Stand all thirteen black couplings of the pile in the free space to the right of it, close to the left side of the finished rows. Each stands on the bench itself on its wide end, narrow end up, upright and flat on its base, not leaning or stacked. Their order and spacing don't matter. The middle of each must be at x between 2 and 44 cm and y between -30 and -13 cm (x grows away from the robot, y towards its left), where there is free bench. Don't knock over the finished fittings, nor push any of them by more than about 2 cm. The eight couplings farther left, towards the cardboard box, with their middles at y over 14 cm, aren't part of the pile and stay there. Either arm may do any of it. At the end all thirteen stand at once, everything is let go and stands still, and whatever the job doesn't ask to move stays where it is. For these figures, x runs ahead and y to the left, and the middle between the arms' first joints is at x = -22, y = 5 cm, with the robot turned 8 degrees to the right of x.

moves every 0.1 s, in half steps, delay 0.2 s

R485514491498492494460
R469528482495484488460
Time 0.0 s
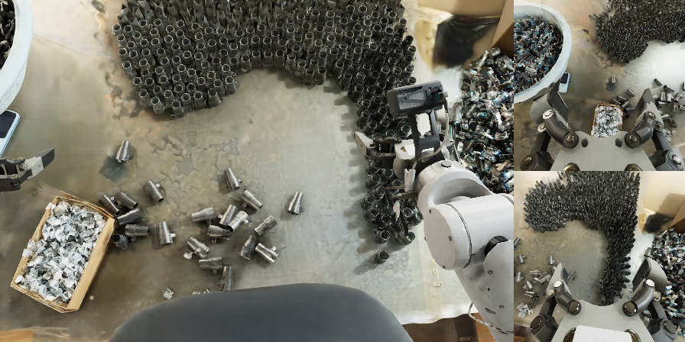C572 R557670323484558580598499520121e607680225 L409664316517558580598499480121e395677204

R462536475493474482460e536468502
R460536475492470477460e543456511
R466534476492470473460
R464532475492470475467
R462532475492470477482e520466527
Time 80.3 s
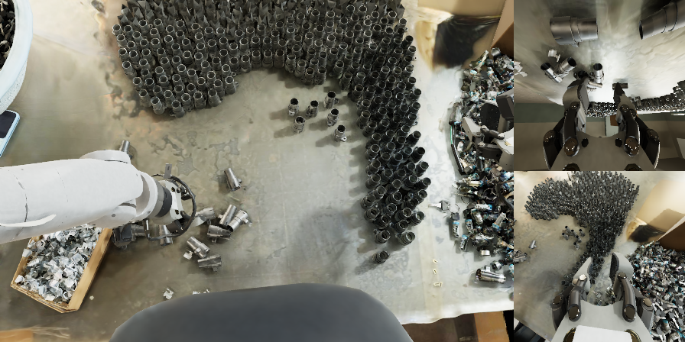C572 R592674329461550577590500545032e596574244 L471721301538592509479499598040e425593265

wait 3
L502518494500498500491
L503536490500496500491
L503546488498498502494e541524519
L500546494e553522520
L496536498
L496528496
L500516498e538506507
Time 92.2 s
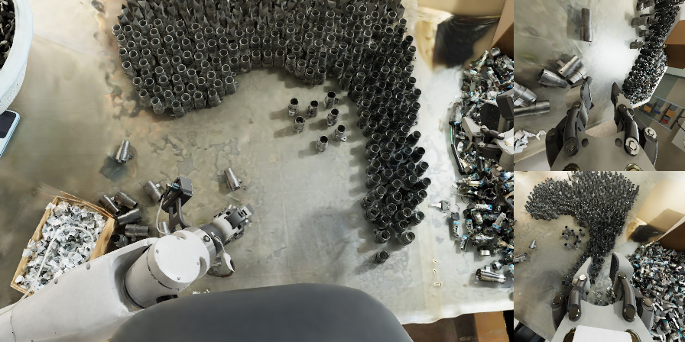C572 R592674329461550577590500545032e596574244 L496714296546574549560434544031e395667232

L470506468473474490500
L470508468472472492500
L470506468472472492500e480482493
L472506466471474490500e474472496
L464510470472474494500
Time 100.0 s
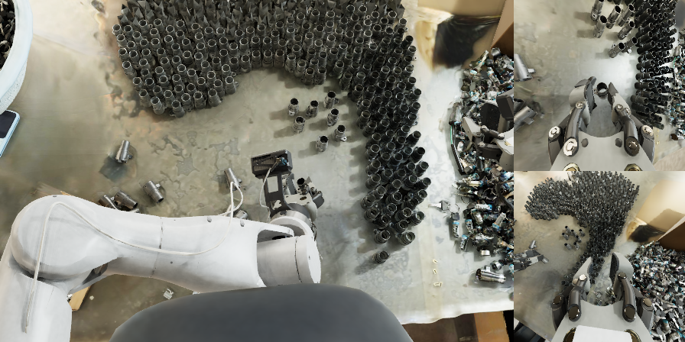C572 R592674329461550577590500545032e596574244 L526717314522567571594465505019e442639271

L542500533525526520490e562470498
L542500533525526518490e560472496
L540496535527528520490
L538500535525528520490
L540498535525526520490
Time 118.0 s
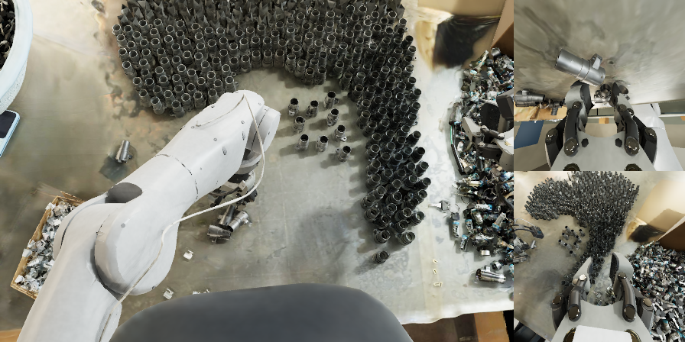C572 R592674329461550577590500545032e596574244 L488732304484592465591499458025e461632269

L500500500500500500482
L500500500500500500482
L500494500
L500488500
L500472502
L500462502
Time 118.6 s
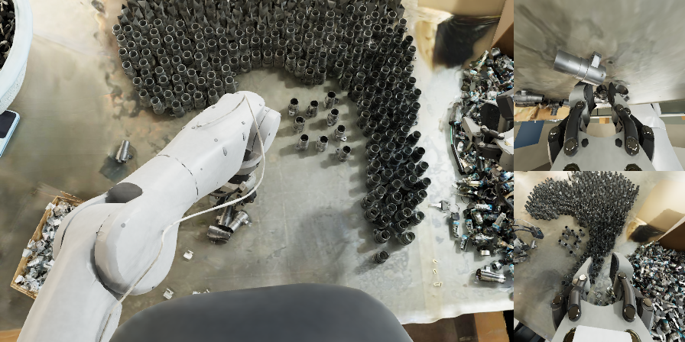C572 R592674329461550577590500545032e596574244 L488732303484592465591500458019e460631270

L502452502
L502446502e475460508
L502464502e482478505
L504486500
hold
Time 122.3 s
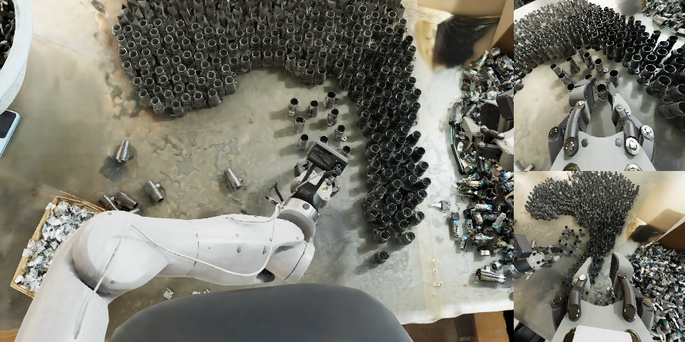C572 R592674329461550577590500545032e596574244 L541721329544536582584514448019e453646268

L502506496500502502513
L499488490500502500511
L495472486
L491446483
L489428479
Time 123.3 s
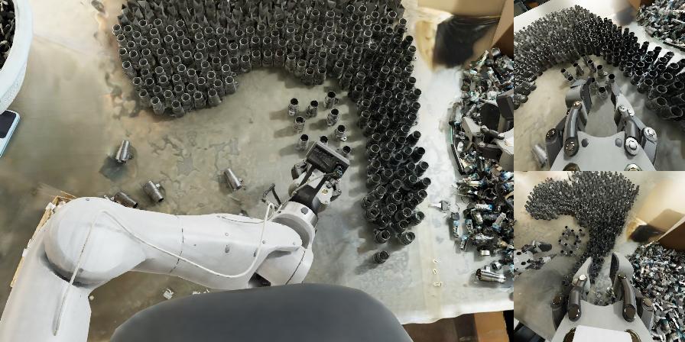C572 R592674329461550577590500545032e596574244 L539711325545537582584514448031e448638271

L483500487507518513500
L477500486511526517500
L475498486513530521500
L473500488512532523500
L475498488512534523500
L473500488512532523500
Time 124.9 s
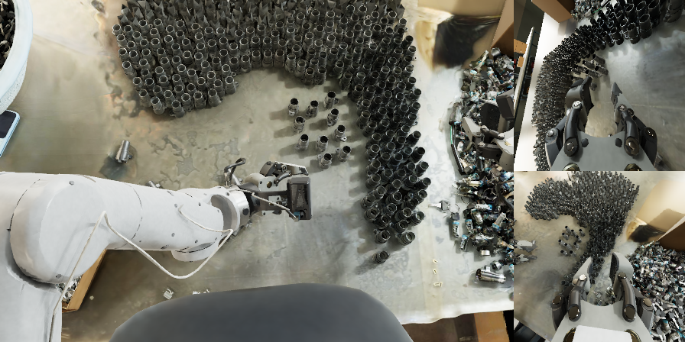C572 R592674329461550577590500545032e596574244 L524711313576549543507560420031e448607271

L475502488513532521500e498478494
L472500492513530519500
L475500490513532521500
L477502488512532523500
L477500488515532521500e505480492
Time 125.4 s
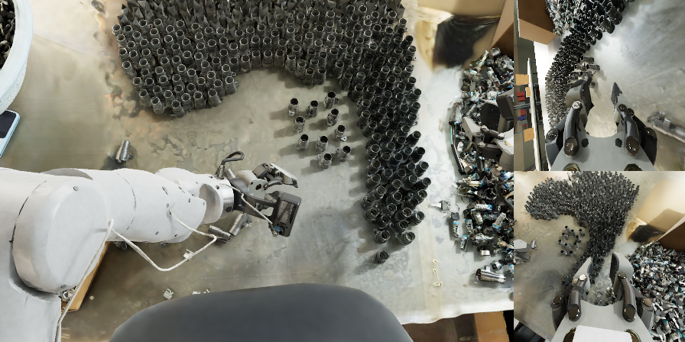C572 R592674329461550577590500545032e596574244 L517711309576559526472566430031e451600269

L477502486515534521500e496482494
L477500490513532519500
L477500490513532521500
L475502488512532523500
L475502488513532521500e500484494
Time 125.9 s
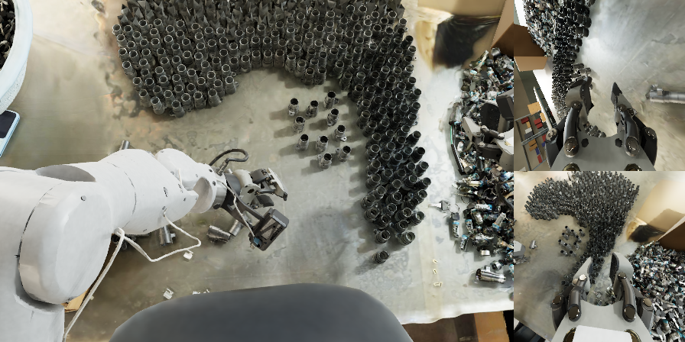C572 R592674329461550577590500545032e596574244 L512712305570571512442565451031e454595267

L475504488513532521500e490486495
L481500491513532519500
L481500489513532519500
L477504488513534521500e505486492
L475504488513534521500e494488496
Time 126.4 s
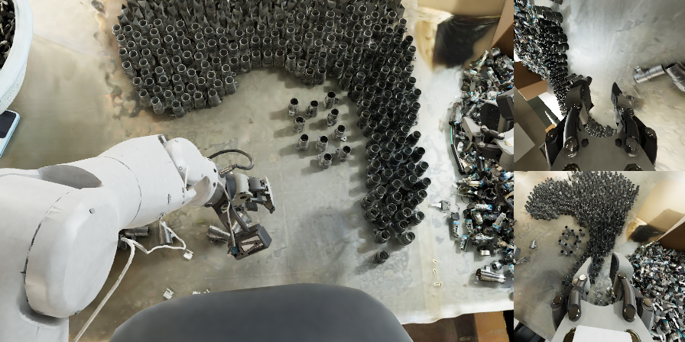C572 R592674329461550577590500545032e596574244 L505713302557582501420556478031e457591264

L483500491513532517500
L481502489513532519500
L477508484513532521500e505488492
L475508486512532523500e492490495
L483504487511532519500
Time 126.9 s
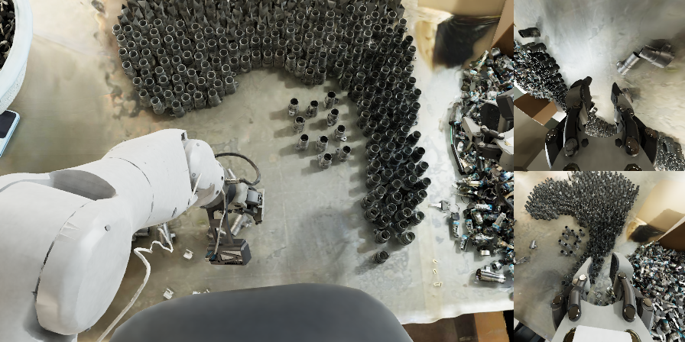C572 R592674329461550577590500545032e596574244 L499714298540591496409540510031e460588262

L483506487513532519500
L481510487513532519500e504494494
L479510489511530519500e490496501
L495506492505518510500
L495508490505518510500
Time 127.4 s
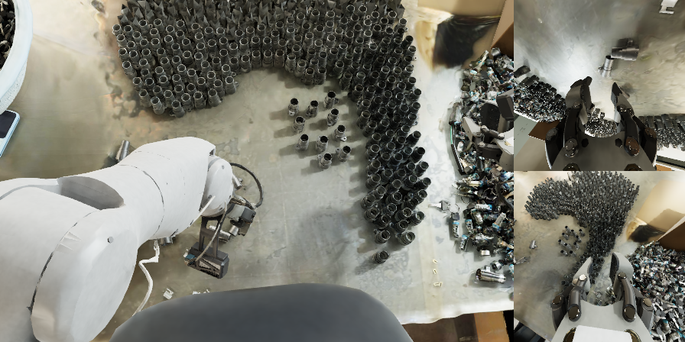C572 R592674329461550577590500545032e596574244 L493716295521598498411520540031e462586260

L492508493507520513500e490502505
L492508493507520513500e479504509
L503504492504512504500
L499508492504514506500
L492510495507520513500e494508506
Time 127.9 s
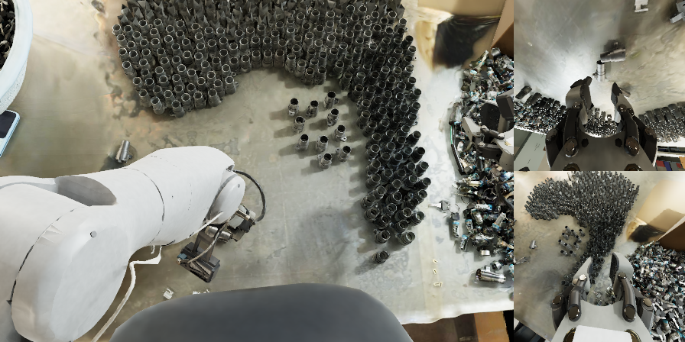C572 R592674329461550577590500545032e596574244 L491717294511599501417509555031e460586261

L494508498505516510500e481510511
L505504492502508504500
L502504496502508504500
L502504498502506502500e487506507
Le483506509
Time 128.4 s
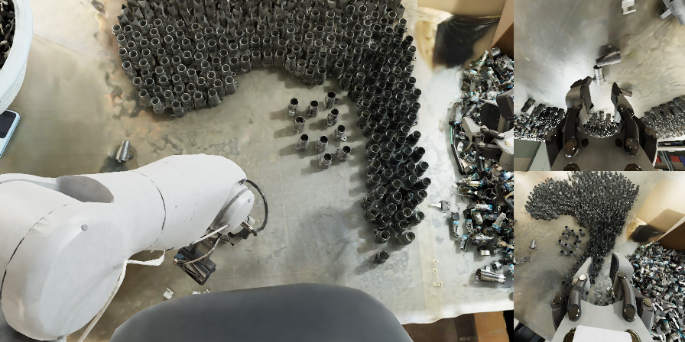C572 R592674329461550577590500545032e596574244 L489719293504600505423500564031e459587262

L502502496
L500500496
hold
hold
hold
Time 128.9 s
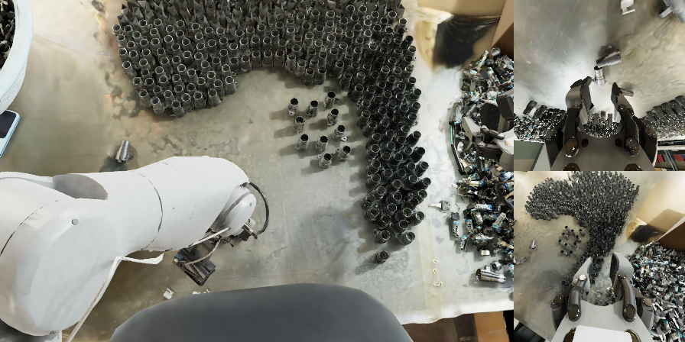C572 R592674329461550577590500545032e596574244 L489719293504600505424500565031e457588263

L504512500511496491500
L506526498523490482500
L503534488525488480500
L501534486523488480500e452532525
L499538488511492489500e462542526
L501544486
L502534496
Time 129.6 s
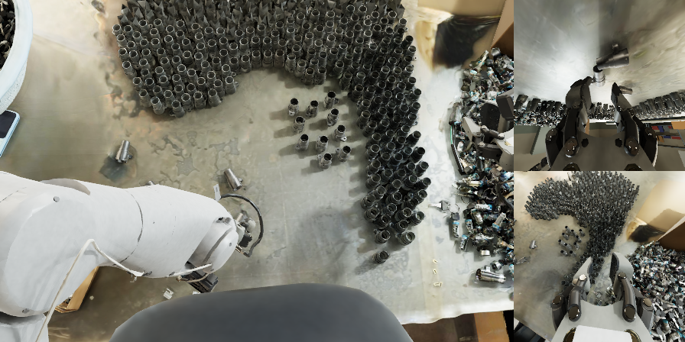C572 R592674329461550577590500545032e596574244 L491725294517595526419498559031e451592265

L498526498
L498516500
L498510500e490514505
L498504502502500500469e488508505
L502502500500500498469
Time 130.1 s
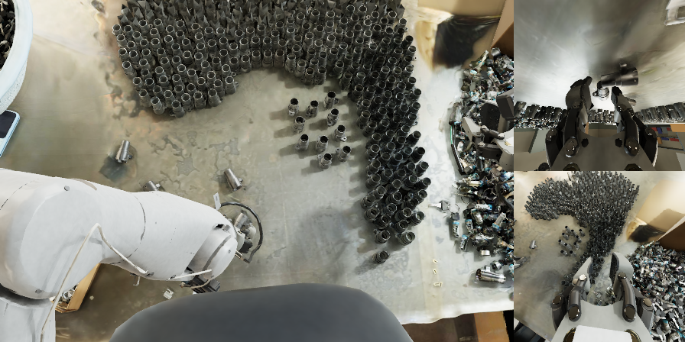C572 R592674329461550577590500545032e596574244 L491732293518595526419500558031e450598268

L502500498500500500482
L500500498500500500483
L500500498500500500483
L500500498500500500483
L500494500
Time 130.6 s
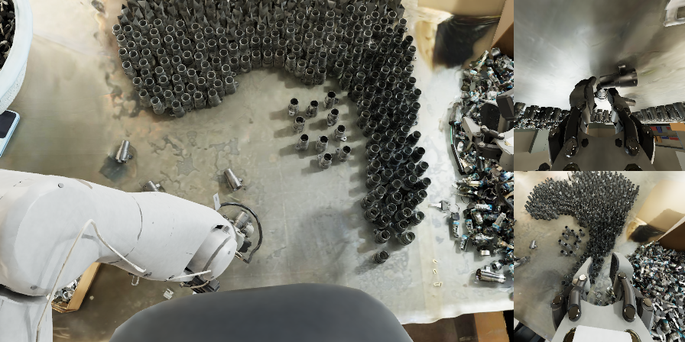C572 R592674329461550577590500545032e596574244 L491732293518595526419499558018e449599269

L500488500
L500474502
L500464502
L500452502
L500446502
L502464504
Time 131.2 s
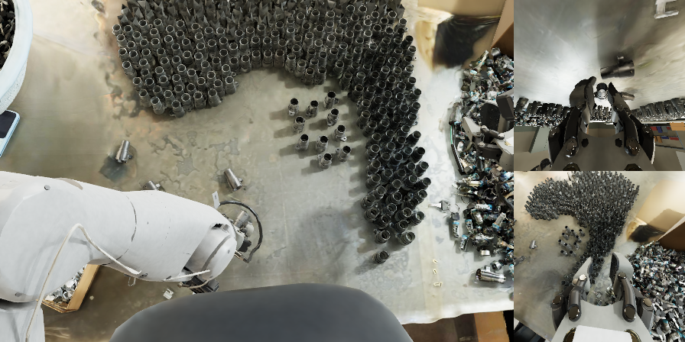C572 R592674329461550577590500545032e596574244 L491727292518595526419499558018e448595267

L502486504
hold
hold
L504496502494492494490
L508492503489484489490
L517490509483476485490
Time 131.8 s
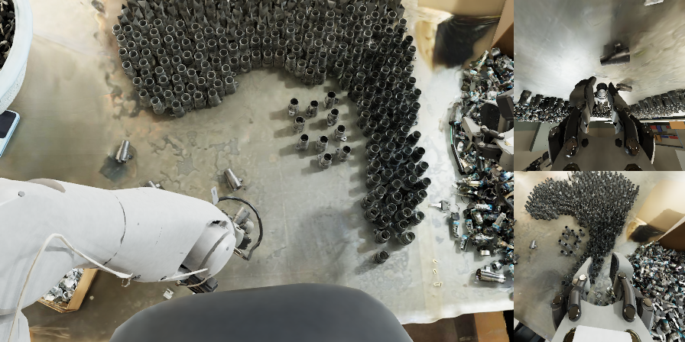C572 R592674329461550577590500545032e596574244 L491721292519595525418500558018e446590265

L525490510481472481490
L531490516481472479490
L531492514479472481490
L533492516479470481490
L535494514479470481490
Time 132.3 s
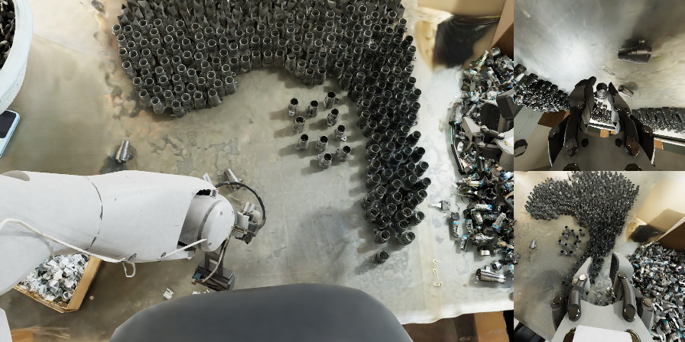C572 R592674329461550577590500545032e596574244 L496719294528595515409521537018e439593267

L535498514481472481490
L535498514481472479490
L533500512479472479490
L531502512479472481490
L533502514479470481490
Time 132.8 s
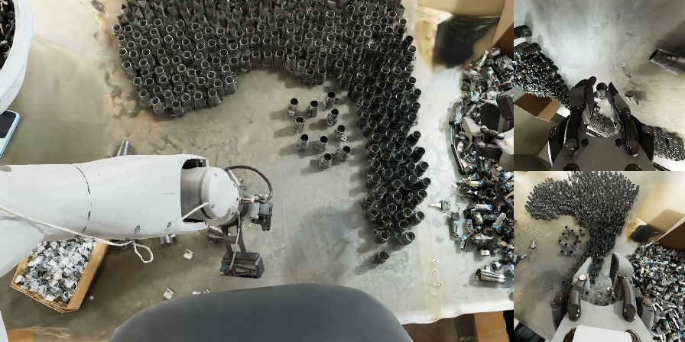C572 R592674329461550577590500545032e596574244 L505717297542590507409542507018e433600269

L533500514479470481490
L533500514479472481490
L533502512479472481490e478550505
L533502512479470481490e478550503
L533502512479470481490
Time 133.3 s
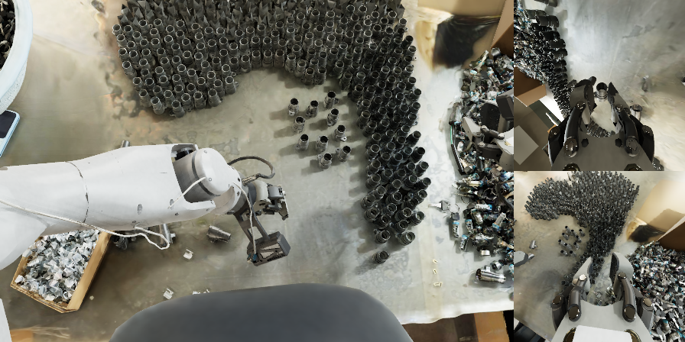C572 R592674329461550577590500545032e596574244 L514717301556583504420555475018e429609270

L531502512479472481490
L531502514479472481490
L531502514479470481490
L533500514479470481490
L533502512479472481490
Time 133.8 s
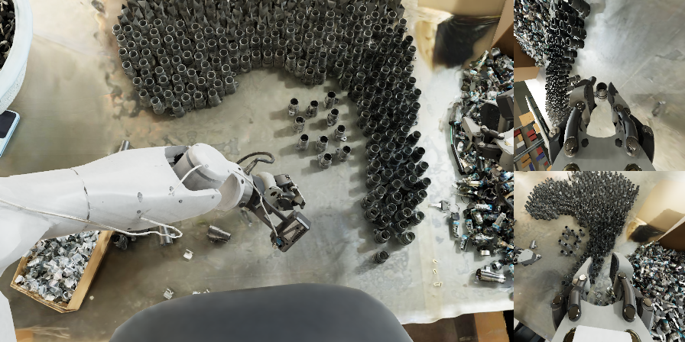C572 R592674329461550577590500545032e596574244 L522717304569572505441560446018e425620271

L533502514479472481490
L531502512479472481490
L531502512479472481490e493552491
L531502512479470481490e495554490
L531502512477470480490
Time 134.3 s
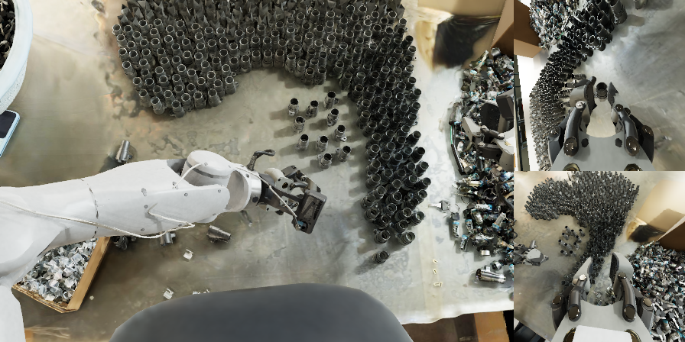C572 R592674329461550577590500545032e596574244 L531716307578561512468556423018e425631270

L531502510477472480490
L533502512479472481490
L535502510479472481490
L536502508479472481490
L536504508479472481490
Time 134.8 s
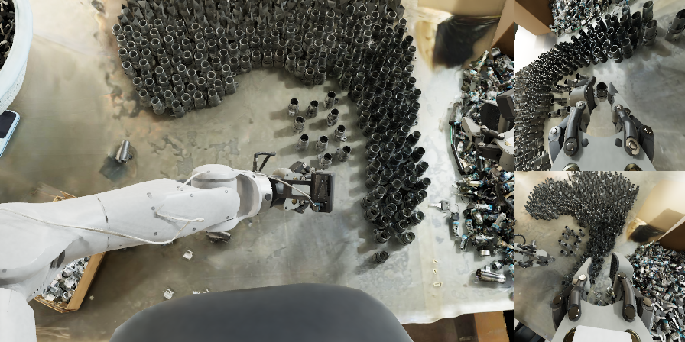C572 R592674329461550577590500545032e596574244 L539716311583550524500543410018e425642268

L536504508479472481490
L534502508477472480490
L534502508477472480490
L535512510479472481490e528556474
L536524508479474479490e536562470
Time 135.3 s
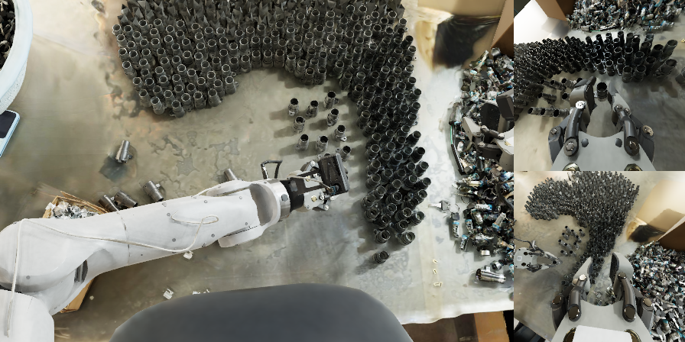C572 R592674329461550577590500545032e596574244 L547716315583541537530523407018e429653264

L530534506481476483490
L522538505485480487490
L516530501490490493490
L510526501
L506514500
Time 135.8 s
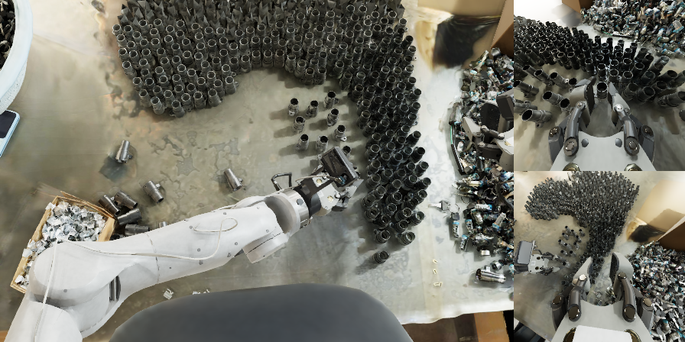C572 R592674329461550577590500545032e596574244 L554722317580535549551504414018e437664259

L504510498
L502508496500500500514
L502504496500502500514
L497490492500502500511
L489474491
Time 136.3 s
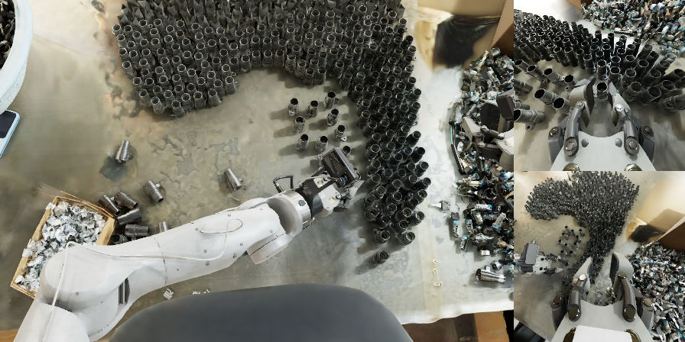C572 R592674329461550577590500545032e596574244 L554725318580535549552502414024e439665258

L481448489
L479428489
L489448491
L498480496e488502495
Le499510492
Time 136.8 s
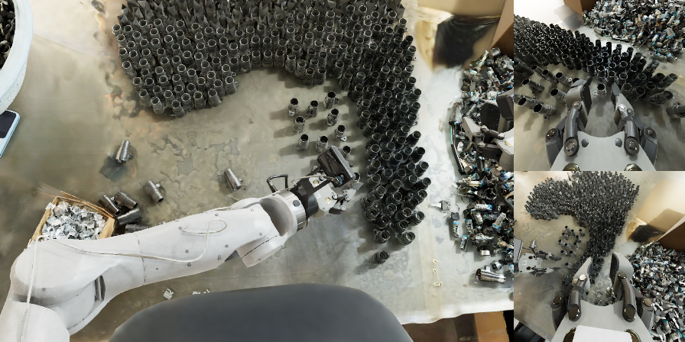C572 R592674329461550577590500545032e596574244 L551715315580535549551502414030e432662260

hold
hold
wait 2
L479500491499504510510
L459500483499508520510
L443496482498510530506
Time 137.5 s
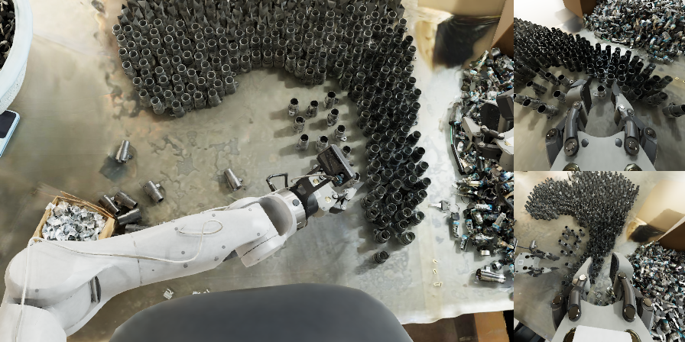C572 R592674329461550577590500545032e596574244 L550714315580536548550503414032e429661260

L439494478498512534500
L439490476498514536500
L437494476498514536500
L439494478498514536500e469454508
L437496478498514536500e474460504
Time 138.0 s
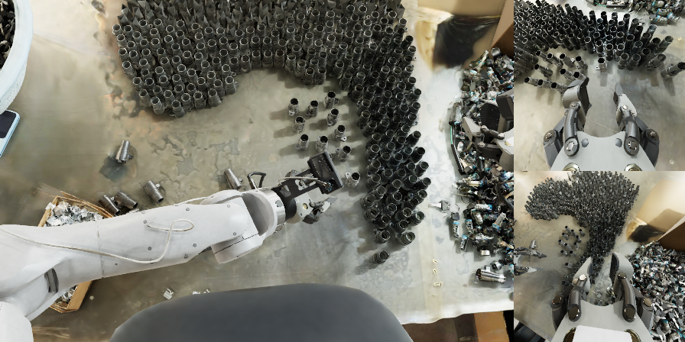C572 R592674329461550577590500545032e596574244 L536714308570560539539512409040e419650263

L439492480498514536500
L439492480498514536500
L439496478498514536500
L439500478498514536500
L439500478498514536500
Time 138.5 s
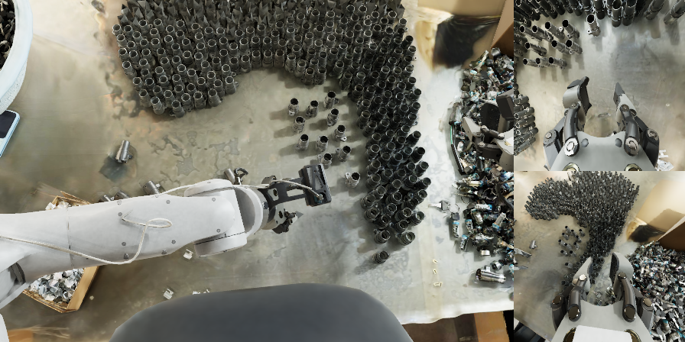C572 R592674329461550577590500545032e596574244 L519714302551582528522519404040e414639265

L437502478498514536500e500476504
L437504478498514536500e502482504
L441504478498512536500
L447504480496514536500
L453508479496514536500
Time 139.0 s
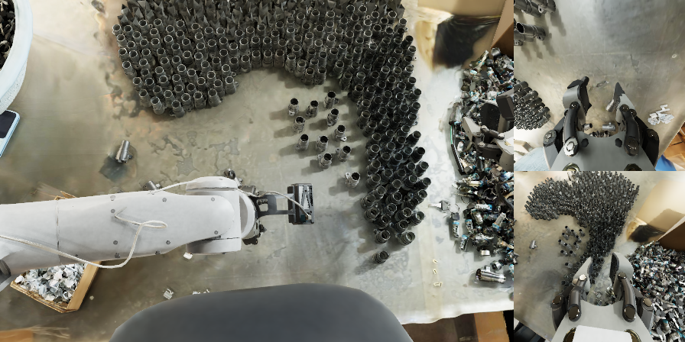C572 R592674329461550577590500545032e596574244 L502716295524595520503520402040e414631267

L472504492499508522500
L480506493499510522500
L472508492498512530500
L484504493499508520500
L488504497499508522500
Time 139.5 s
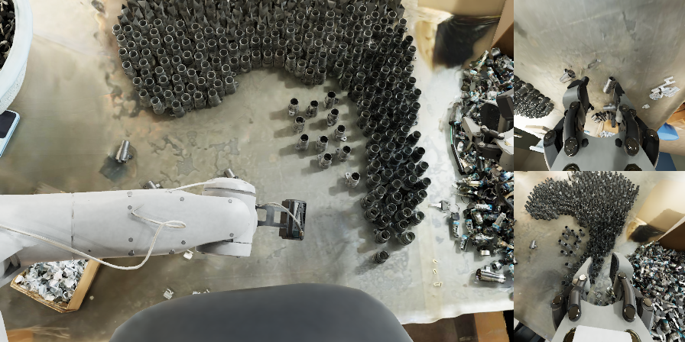C572 R592674329461550577590500545032e596574244 L492717291499599515488515402040e420627269

L482508497498510528500
L490506495499508520500e551468511
L490506497499508520500e553460510
L486502505500510524500
L490506501498508524500
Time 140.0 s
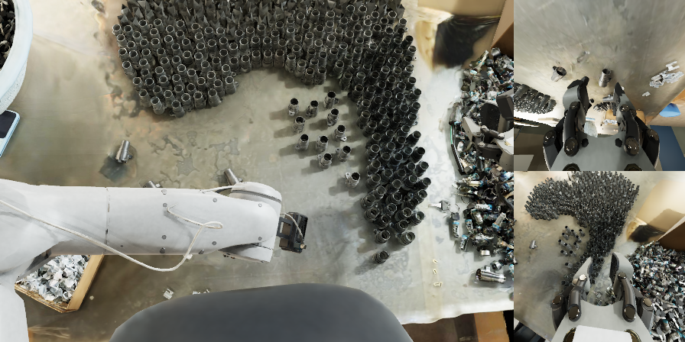C572 R592674329461550577590500545032e596574244 L489719289481597513478509403040e430623272

L494504500499504514500e546474501
L496506498499506516500e554468500
L488502505500510524500
L494504502499508518500
L498504500499504510500e542480495
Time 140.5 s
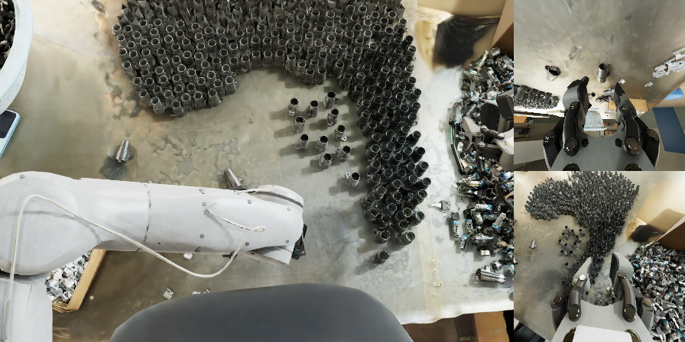C572 R592674329461550577590500545032e596574244 L486720289465593513471503404040e442617273

L498504500499504508500e545472493
L497498508503504508500
L500498506
hold
hold
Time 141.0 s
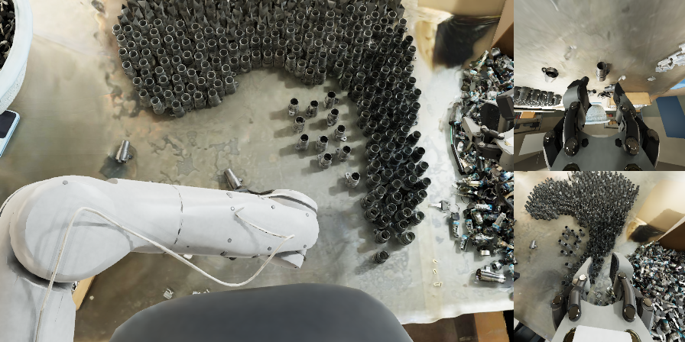C572 R592674329461550577590500545032e596574244 L485721289458589514467500406040e451614272

hold
L498518500500508500500
L498534498500516500500
L497544492498512500500
L498544494
L498534498
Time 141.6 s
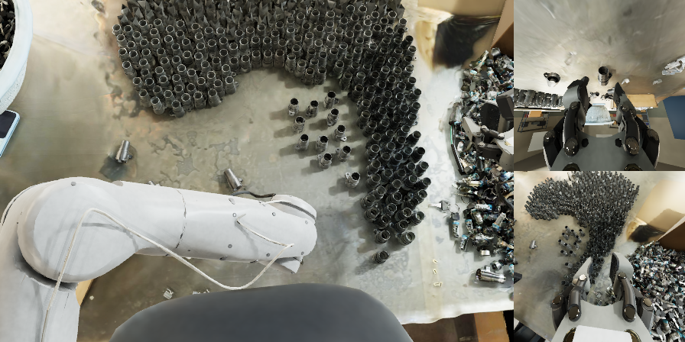C572 R592674329461550577590500545032e596574244 L485725289459589518461500408040e452616272

L500526498
L502516498
L502510498
L502504498500500500460
L500502498500500500460
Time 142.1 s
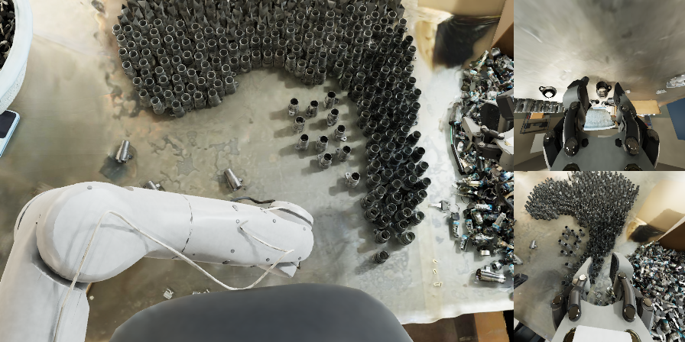C572 R592674329461550577590500545032e596574244 L485731289459589517461500408040e454621272

L500502498500500500474
L500502498500500500482
L500502498500500500482
L500502498500500500482
L500486498
L500470498
L502446504
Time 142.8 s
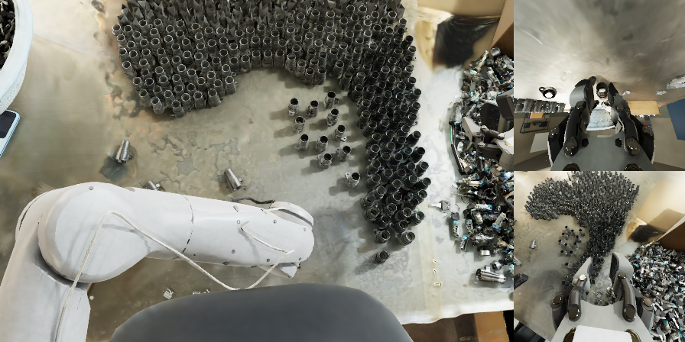C572 R592674329461550577590500545032e596574244 L485732288459589518461500408019e454620272

L502432504
L502454506e496458496
L502482504e504478496
L500496502
hold
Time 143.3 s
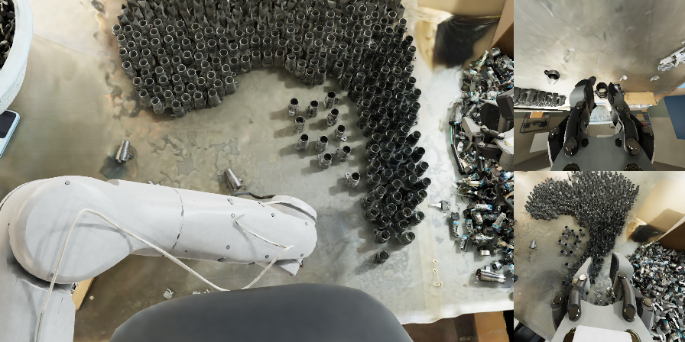C572 R592674329461550577590500545032e596574244 L485721288459590517461500408019e451613272

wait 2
L506494506501496490490
L509490509501492480490
L517486519502486470490
L526488524502486464490
L532488532504484464490
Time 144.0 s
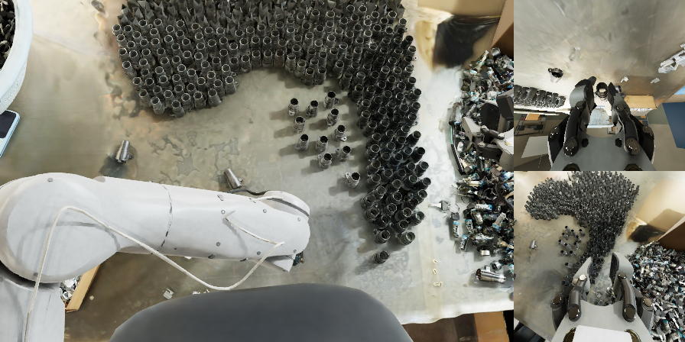C572 R592674329461550577590500545032e596574244 L487720289467593516465504407019e448611272

L534490532504484464490
L538492535502484464490
L536494532502486464490
L536494534502484464490
L534496532502484464490
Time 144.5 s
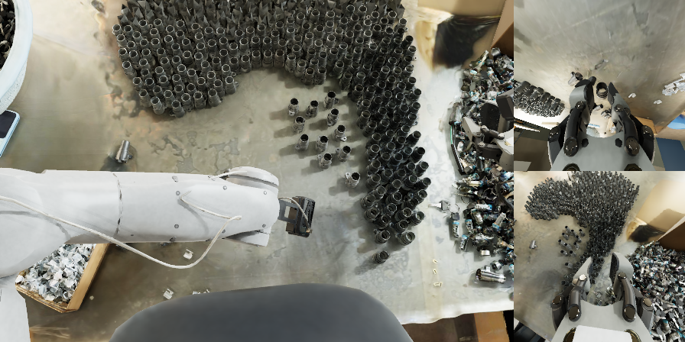C572 R592674329461550577590500545032e596574244 L496718297496598517481516403019e435611272

L534498534502484464490e452538495
L534500532502484464490e454542495
L536502532503484462490
L534500532502484464490
L532500534502484464490
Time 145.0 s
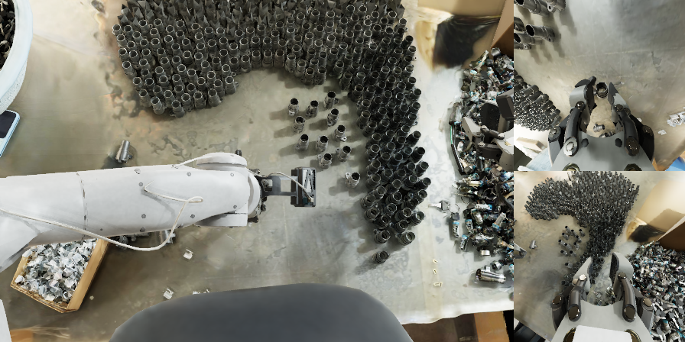C572 R592674329461550577590500545032e596574244 L505717306526594521500522402019e424618270

L534500534502484464490
L532502532502484464490
L534500532502484464490
L532502534502484464490
L532502534502484464490e489564485
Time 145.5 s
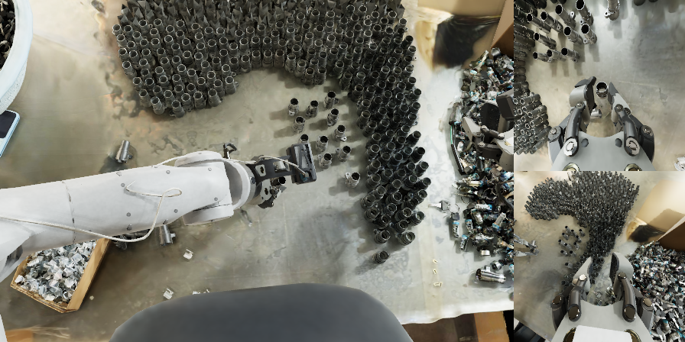C572 R592674329461550577590500545032e596574244 L515717314552580529521521405019e418628269

L530504534502484464490e493566483
L532502532500484464490
L532508534500484464490
L536512532502484464490
L528528526502486470490
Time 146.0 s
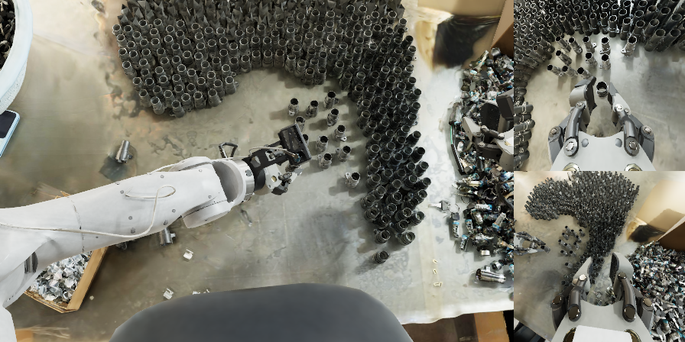C572 R592674329461550577590500545032e596574244 L524716323570559540539514409019e417641266

L523536520500490476490
L513534513499494488490
L507526509
L504514504
L502510502
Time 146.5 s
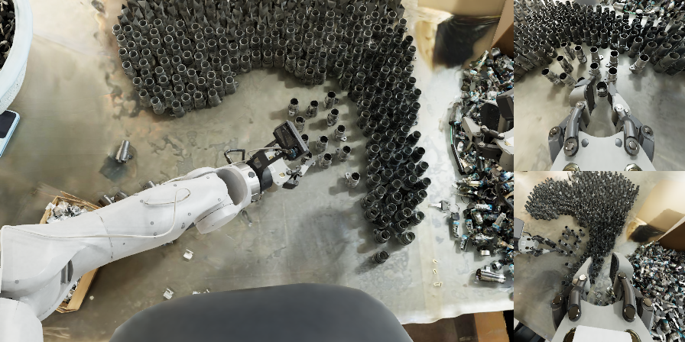C572 R592674329461550577590500545032e596574244 L530722329577543547549506413019e423653263

L500506500500500500514
L500502498500500500514
L494488496500500500511
L489474491
L479446491e452482493
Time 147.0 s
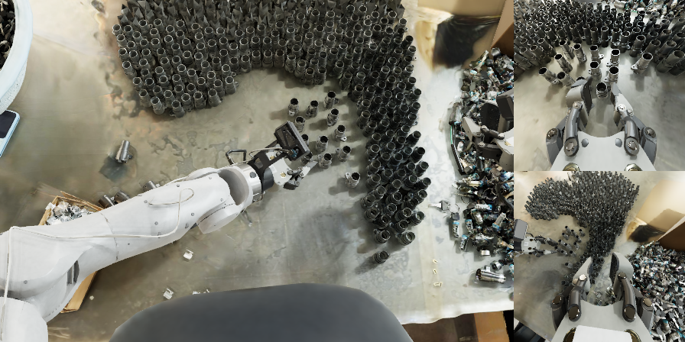C572 R592674329461550577590500545032e596574244 L530724329577543547549506413030e424654263

L477424490e442474492
L486444497
L496478502
hold
hold
